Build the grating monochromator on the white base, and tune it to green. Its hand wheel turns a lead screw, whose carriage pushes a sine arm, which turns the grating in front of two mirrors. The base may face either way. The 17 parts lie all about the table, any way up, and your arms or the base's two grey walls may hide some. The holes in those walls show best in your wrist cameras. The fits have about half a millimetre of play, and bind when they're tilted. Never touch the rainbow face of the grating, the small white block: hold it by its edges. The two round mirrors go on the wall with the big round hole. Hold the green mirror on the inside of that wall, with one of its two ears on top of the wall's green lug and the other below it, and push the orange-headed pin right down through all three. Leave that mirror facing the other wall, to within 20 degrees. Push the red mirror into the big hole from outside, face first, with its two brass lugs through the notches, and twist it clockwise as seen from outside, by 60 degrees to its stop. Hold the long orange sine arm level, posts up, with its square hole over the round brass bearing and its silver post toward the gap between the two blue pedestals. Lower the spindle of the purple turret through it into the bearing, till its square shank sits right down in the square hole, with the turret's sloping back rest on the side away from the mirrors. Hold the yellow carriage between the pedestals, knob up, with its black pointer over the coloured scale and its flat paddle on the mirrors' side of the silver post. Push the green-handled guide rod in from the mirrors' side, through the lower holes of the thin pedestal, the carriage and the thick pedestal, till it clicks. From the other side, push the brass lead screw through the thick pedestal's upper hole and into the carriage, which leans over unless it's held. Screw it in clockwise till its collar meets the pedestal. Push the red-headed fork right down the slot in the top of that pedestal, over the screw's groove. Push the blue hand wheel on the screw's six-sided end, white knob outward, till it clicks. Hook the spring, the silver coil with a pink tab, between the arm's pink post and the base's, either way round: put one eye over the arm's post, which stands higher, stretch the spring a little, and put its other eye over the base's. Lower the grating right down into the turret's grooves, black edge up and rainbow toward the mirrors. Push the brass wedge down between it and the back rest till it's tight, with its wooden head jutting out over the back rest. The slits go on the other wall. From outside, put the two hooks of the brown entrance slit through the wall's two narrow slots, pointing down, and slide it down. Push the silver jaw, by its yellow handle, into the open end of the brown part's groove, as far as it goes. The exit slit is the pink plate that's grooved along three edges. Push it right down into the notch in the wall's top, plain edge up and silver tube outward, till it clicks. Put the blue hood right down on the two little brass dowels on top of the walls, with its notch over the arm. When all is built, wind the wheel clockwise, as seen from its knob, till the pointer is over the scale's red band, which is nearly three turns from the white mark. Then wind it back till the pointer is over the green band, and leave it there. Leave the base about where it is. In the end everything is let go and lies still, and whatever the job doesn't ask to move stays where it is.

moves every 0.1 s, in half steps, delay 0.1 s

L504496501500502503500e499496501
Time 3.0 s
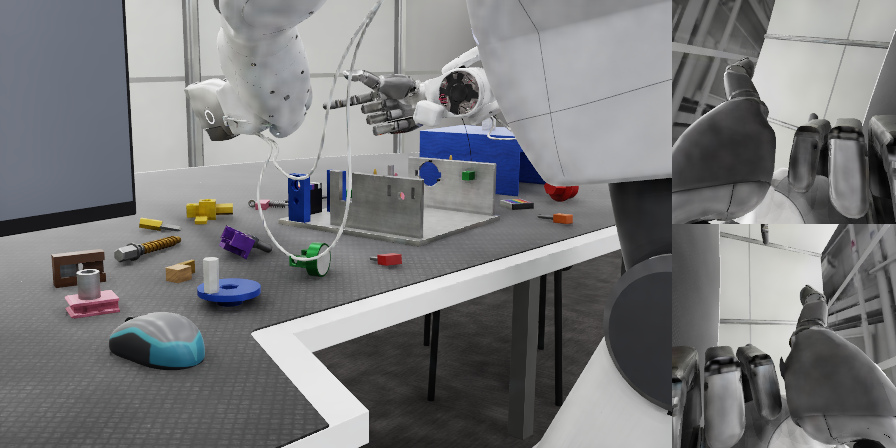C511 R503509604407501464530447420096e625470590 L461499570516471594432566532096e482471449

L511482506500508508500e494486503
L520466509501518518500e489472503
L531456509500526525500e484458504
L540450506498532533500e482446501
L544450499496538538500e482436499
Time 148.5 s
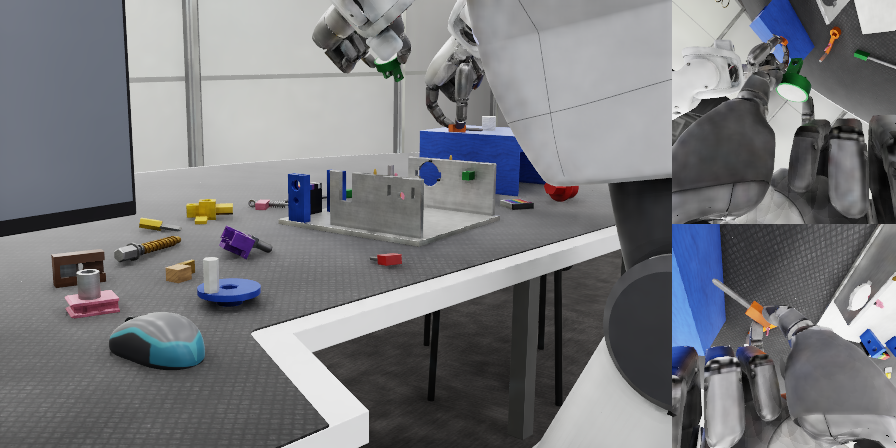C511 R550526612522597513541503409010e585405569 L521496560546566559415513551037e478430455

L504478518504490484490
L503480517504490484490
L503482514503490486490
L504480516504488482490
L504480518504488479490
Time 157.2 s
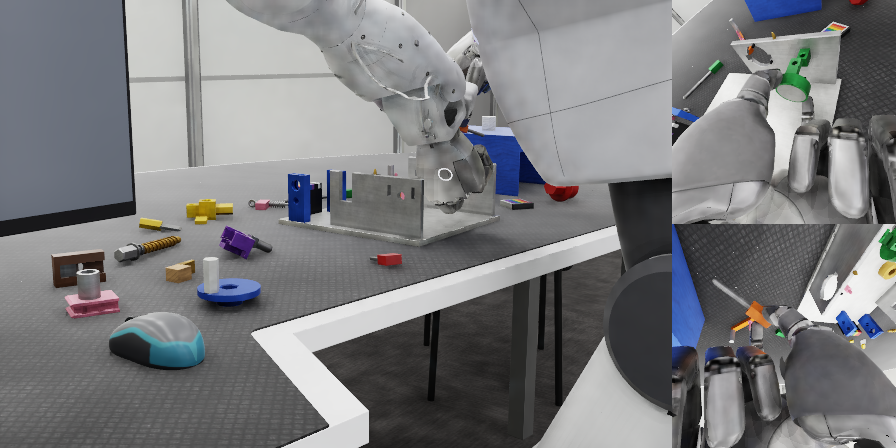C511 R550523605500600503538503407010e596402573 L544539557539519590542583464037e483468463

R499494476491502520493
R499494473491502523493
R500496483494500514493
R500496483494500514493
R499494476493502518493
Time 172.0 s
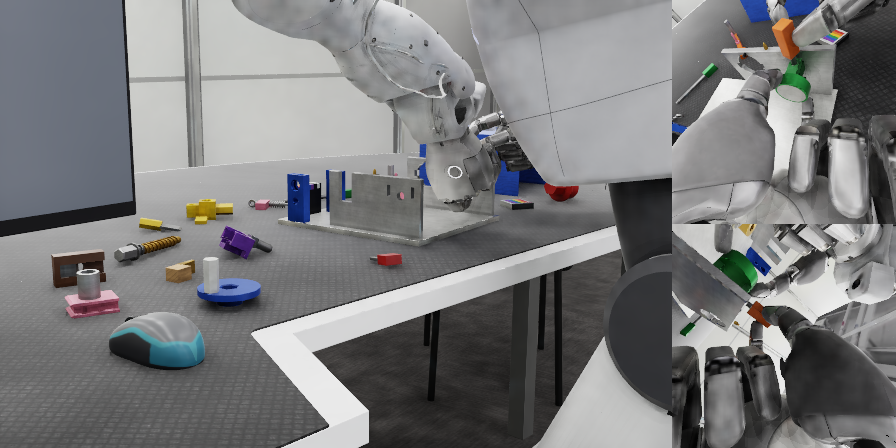C511 R553526567411537472529497404010e667473572 L548539561538521590543582463037e486470468

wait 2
R501500499
R500502497
hold
R497502500
R497504500e509510486
R499504501e510512484
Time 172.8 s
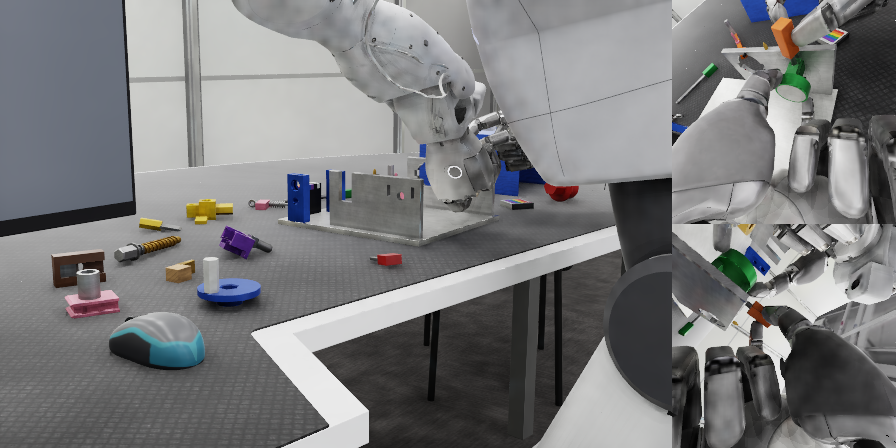C511 R552525567411537472529498404010e667474571 L548539561538521590543582463036e486470468

R501504501
R501504501
R503506503
R504506501
R503506500e510508484
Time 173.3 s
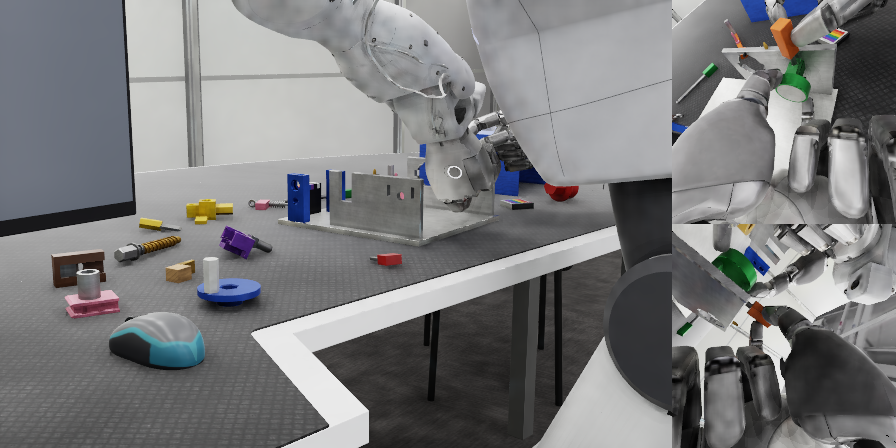C511 R552525567411536472529498404010e668475569 L548539561538521590543582463036e486470468

R500506500e510510482
R500506500
R500506500
R501506501
R503506500
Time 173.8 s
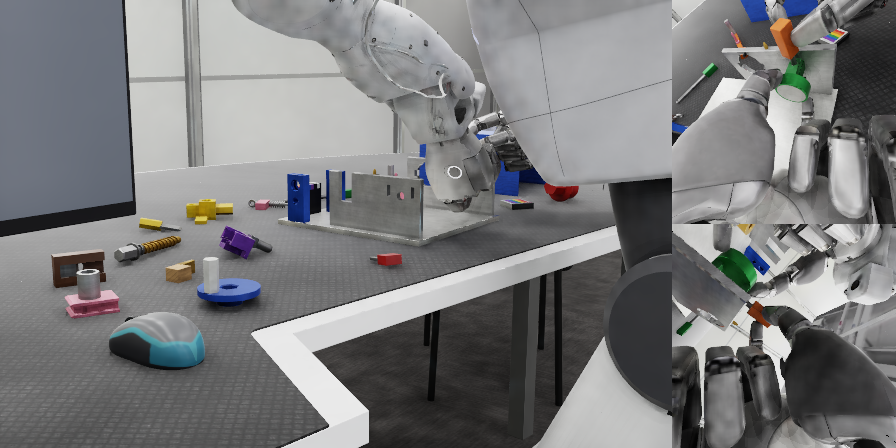C511 R552525567411536472529498404010e669477567 L548539561538521590543582463036e486470468

R501506499
R501504501
R501504501
R501506501
R501506501
R500504500
R501504499
R503504500
R501504501
R500504500
R500508500
R501510501
R501512501
R500514500
R500518500
R500500500500500500493
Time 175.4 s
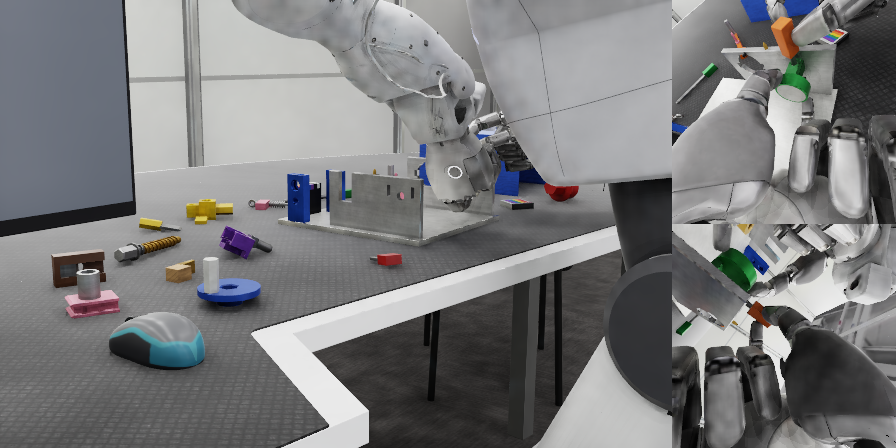C511 R552526567411536472529499404009e669477567 L548539561538521590543582463036e486470468

R500500500500500500493
R500504500
R500504500
hold
hold
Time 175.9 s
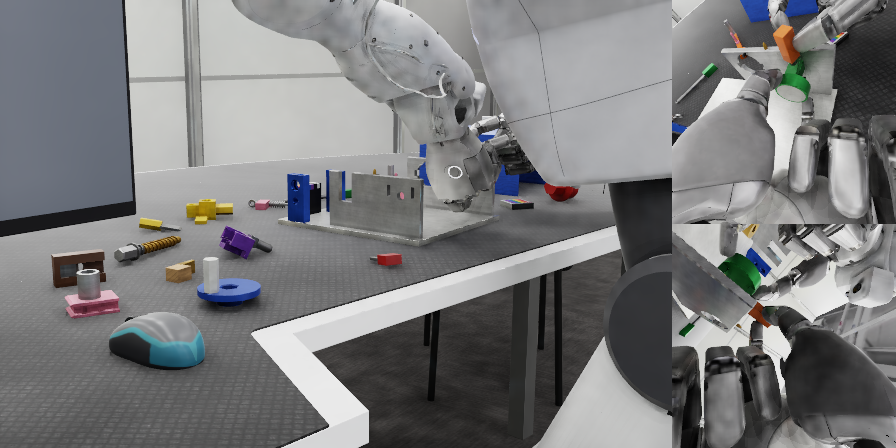C511 R552527567411536472529498404009e669477567 L548539561538521590543582463036e486470468

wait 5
R501502501497500503493 L500500503499502501490
R503502503494500506493 L501500504497502503490
R501502501 L500500503
R501504499
R501506499e507512482
R500506500e509514480
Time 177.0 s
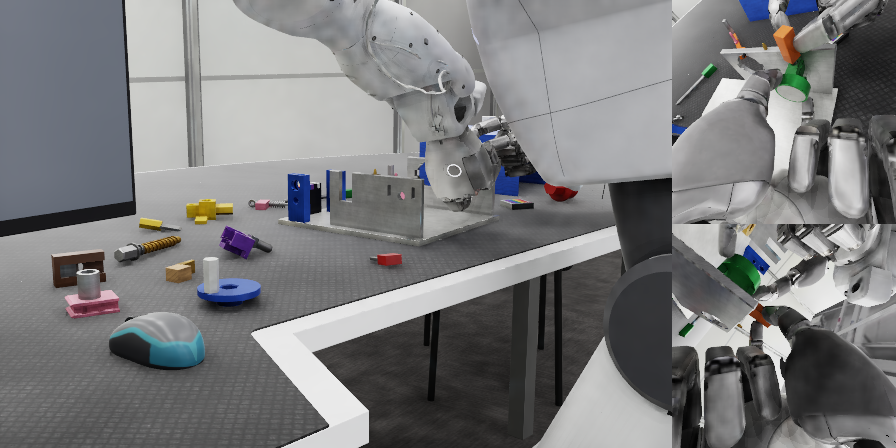C511 R553527567410533471529498404009e669479566 L548539561539522590542582462036e486469469

R501508499
R501508499
R501508499
R503508500 Le500490508
R503508500e506508486 Le500490508
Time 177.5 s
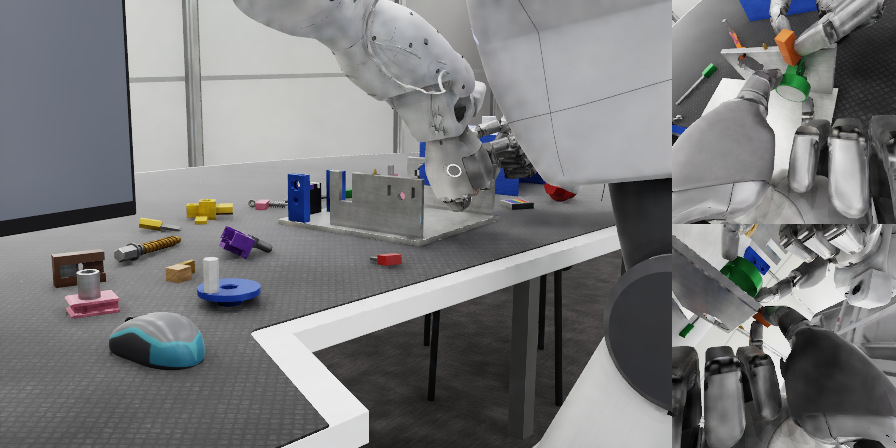C511 R553528567410533472529498404009e670480563 L548539561539522590542582462036e486469469

R500504500e506508486
hold
hold
hold
R501502499497500500532 L500500500500500500521
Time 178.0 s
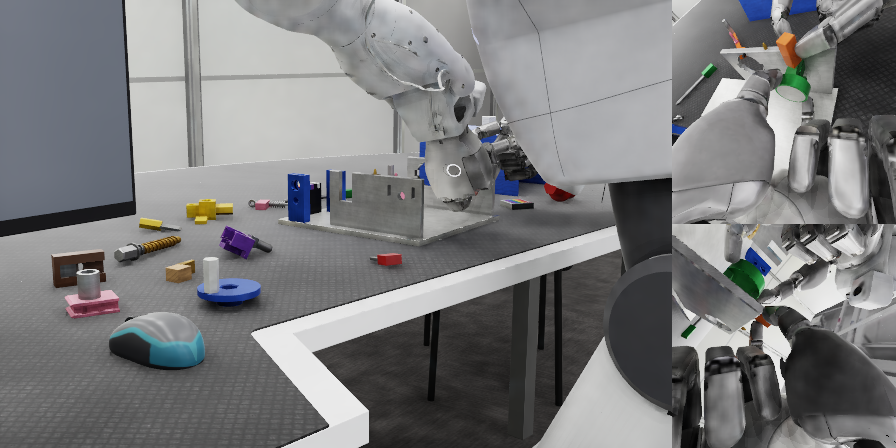C511 R553528567410533472529497404009e671481562 L548539561539522590542582461036e486468470

R501502499497500500532 L500500500500500500521
R500502500500500500523 L500500500500500500513
R501500501
hold
hold
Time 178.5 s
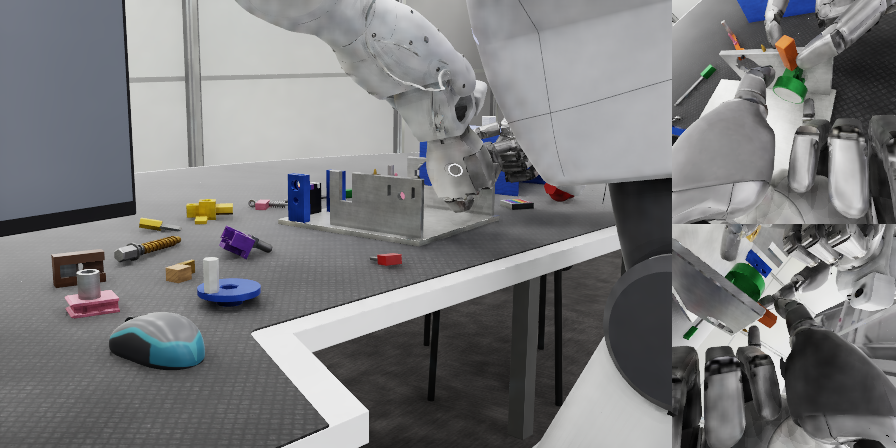C511 R553529567410534471529496404037e671481562 L548539561539522589542582461051e486468470

hold
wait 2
R510494504 L500494489
R521490507 L501490479
R525492509 L500488475
R517494506 L499492482
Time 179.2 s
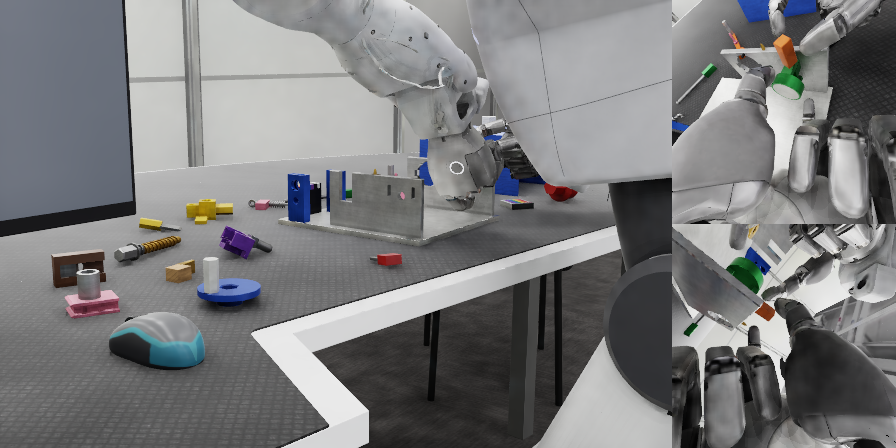C511 R556528568410533471529496404037e672479562 L549538558539522589542582461051e485467468

R513496504497500500500 L496488487501500501500
R514496506494502500500e513494487 L496480487500502503500
R516496504e516494484 L494476486
R516498504494502500500 L494474486501502501500
R514496506494502500500 L494476486
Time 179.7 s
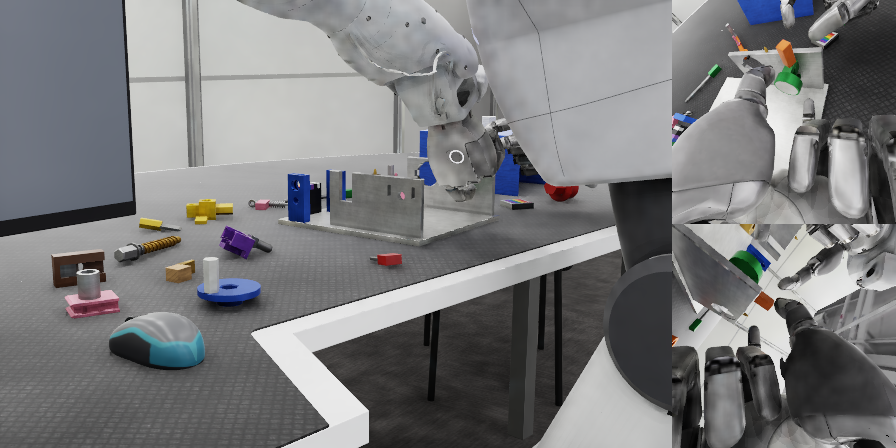C511 R560526570410532471528494404037e675475561 L548533554540523589541583461051e482465464

R516496504494502500500 L494476486503502503500
R511498503 L494480489e492476494
R506500503494504500500 L493480493500504503500e493472499
R506500503492504500500e510504482 L492474494501504504500
R506500503490504499500e511504480 L490474496503504503500
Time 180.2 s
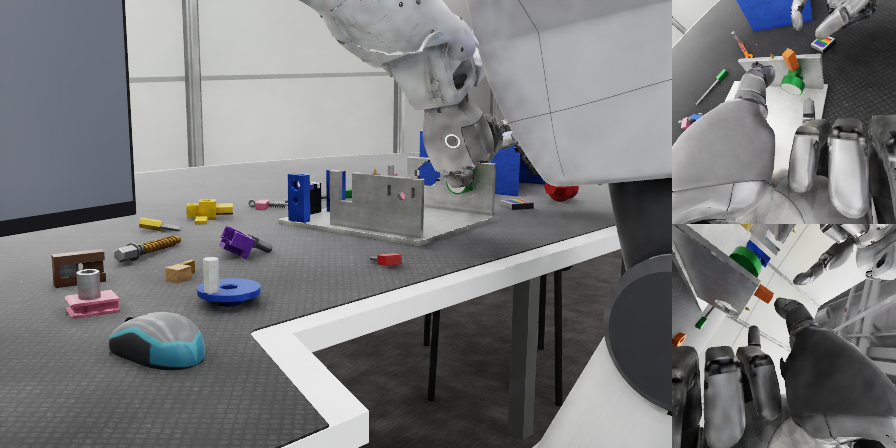C511 R563526571409531472526489404037e676473562 L546527551541523588538584461051e480459461

R504502501490504499500 L490474496503506503500
R504502501492504500500 L492472494501506504500
R506502503492504500500 L492474494503504506500e494466497
R504500501490504499500 L490474496504504504500e494464497
R503500503492502500500 L490474496503504503500
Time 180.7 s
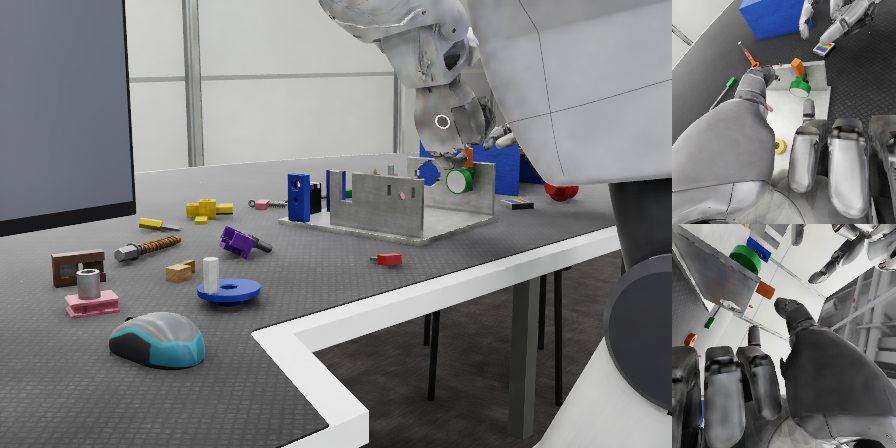C511 R564526573408529473522480404037e678473559 L544521549544522587533586461051e478453459

R503502503492502500500e506504486 L490476496501506504500
R504502501492504500500e507504484 L489476494501506504500
R504502501490504499500 L489474494501506504500
R504502504490502499500 L489474494503506506500
R506502503490502499500 L489474494503506506500e499462493
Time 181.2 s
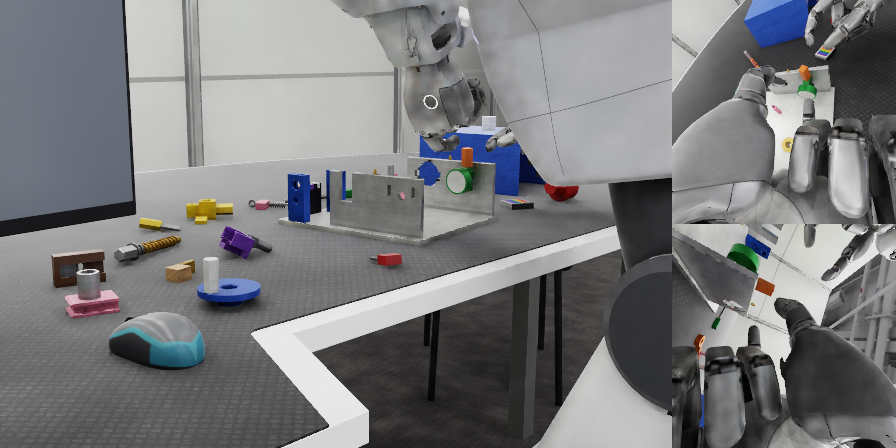C511 R565526574408527473519472406037e679472557 L541514548548522585528588461051e477446456

R504502501490504499500 L487474493501504504500e499460493
R503502503490502499500 L489474494503506503500
R503502503492502500500 L492478494503506503500
R506502503492502500500 L489478494503506506500
R506502503490502499500 L486478491503506506500
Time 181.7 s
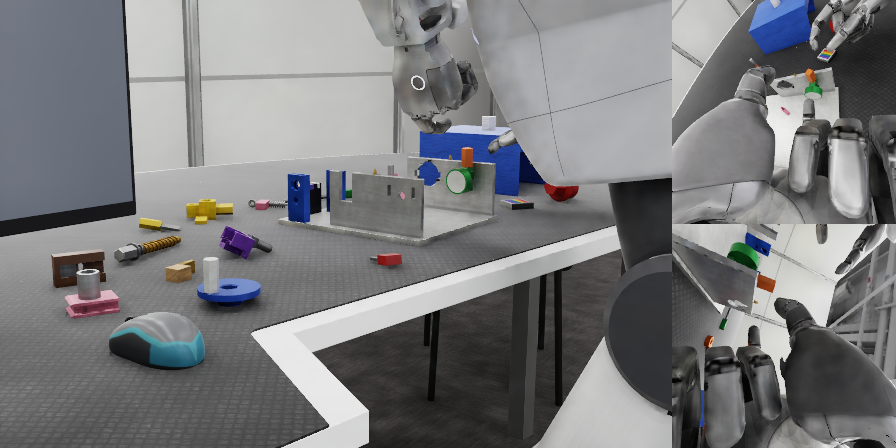C511 R566527575407525473517464408037e679471558 L538508546551523583523589461051e477438453

R504500501490502499500 L483478491503506506500
R504502501490502499500 L483478491503508506500e503462486
R504502504490502499500 L484476490503508506500e504460487
R504502504490504499500 L486476491504508507500
R504502501490502496500 L484478493504508507500
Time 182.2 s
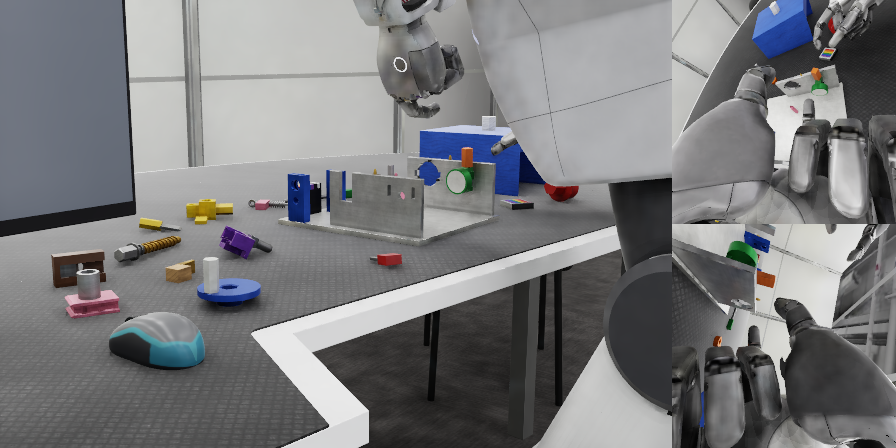C511 R567527576407524473514456411037e680469558 L534502544555524580515591462051e477431448

R504502501492502497500 L489482494503506503500
R504502501490502499500e504496496 L487484493504506504500
R506502503489502497500 L482484490504510507500
R506502503489502497500 L480484489503510508500
R506502503489502497500 L480484489503510508500
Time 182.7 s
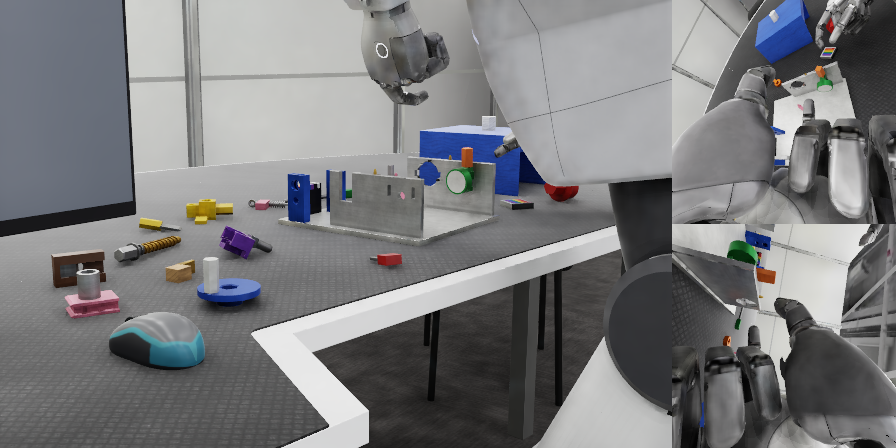C511 R569528578407524473511448416037e681467558 L530498541560525576507593464051e478426443

R507502504487502499500 L480482489504510507500
R506502503487502499500 L482482490504508507500
R506502503487502496500 L480486489504510507500e511470486
R507502504486500494500 L477490489506512509500e511466489
R507502504486500494500 L477490489504512510500
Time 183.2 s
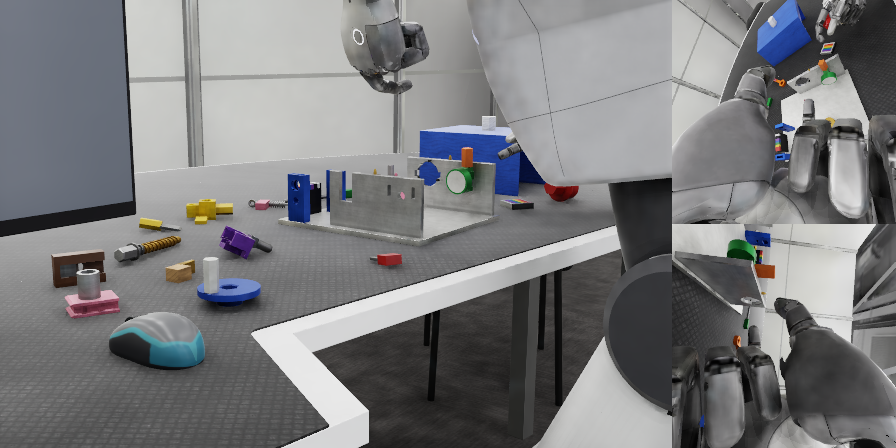C511 R570529579407523472508438422037e681464560 L525494538565526571497595467051e480421438

R507502504486502494500 L479490487503512508500
R507504504487502496500 L476488487506510509500
R504502501492500497500 L484492493503506506500e513472496
R506502503490500496500 L486496491503508506500e516464504
R507502504486502494500 L480496489506512509500
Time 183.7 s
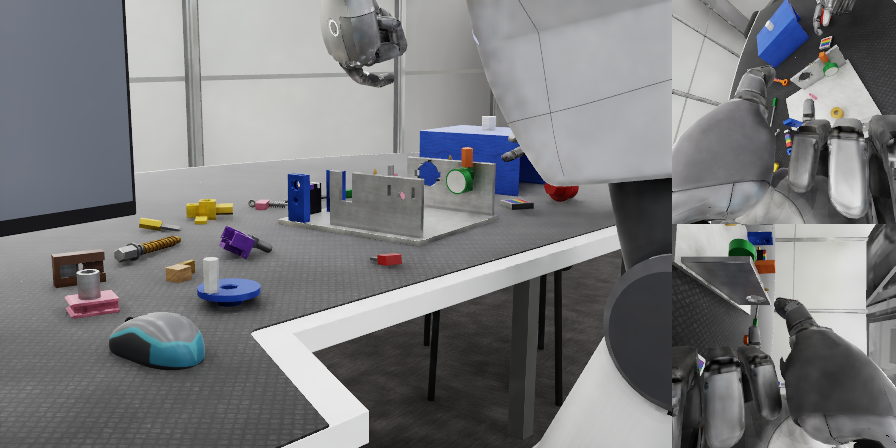C511 R572529581407523471504429429037e681460561 L520492535569529566488595471051e483415434

R507504504486502494500 L476494487504512510500
R507504504486500494500 L475494486504512510500
R507502504486500494500 L476494487506512509500e514474497
R508502506487500493500 L477496486504512507500e516470501
R508502506486500491500 L476498487504512510500
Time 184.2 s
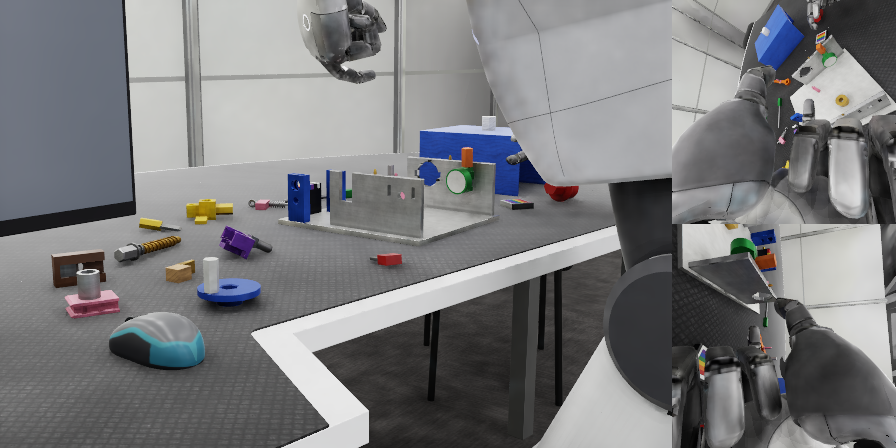C511 R573530583408524469500421439037e682458561 L514491531574532560477595477051e485410432

R508502506486502491500 L476500487504512510500
R507504504487502493500 L477498486504512510500
R507504504486500494500 L477498486504510510500e511480500
R508502506487500493500 L476498487506510509500e513478504
R510502504487502490500 L476498487504512510500
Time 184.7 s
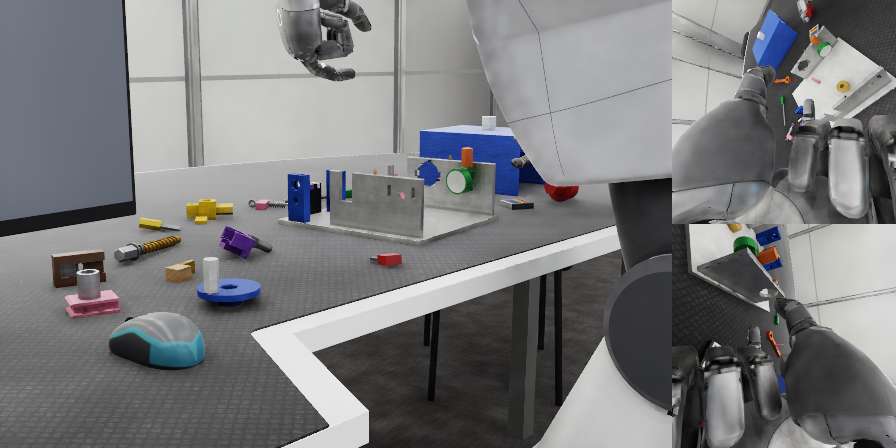C511 R575531585410527466494414449037e682457560 L507491528576536553467593484051e488407431

R510502504487502490500 L477500486504512510500
R508502506487500490500 L477500486504512510500
R508502506489500491500 L477498489504512507500e507488504
R508502506489500491500 L477498489504512507500e508484506
R508504506487502490500 L477500486504512510500
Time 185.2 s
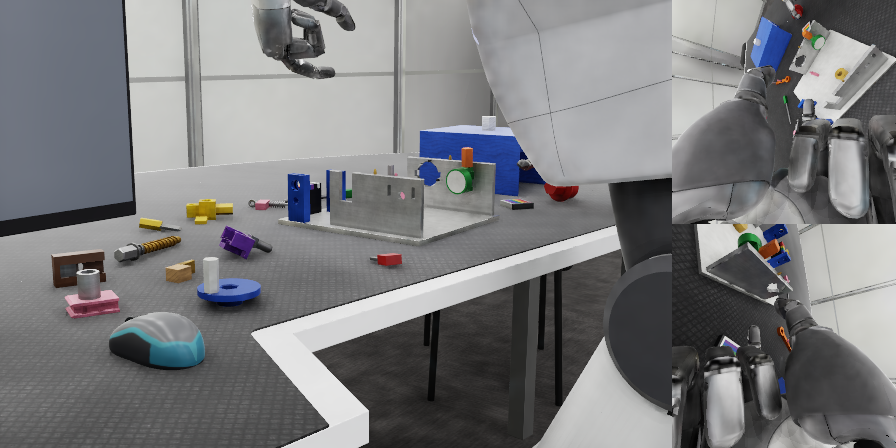C511 R577532586412530464486410459037e683456559 L501490524579540546458591492051e489405430

R508504506489502489500 L477500486504512510500
R508502506489502489500 L476500487504512510500
R508502506490502490500 L476500487504512510500
R508502506490502490500 L477500486506512509500
R508502506490502487500e491484517 L477500486506512509500e503496500
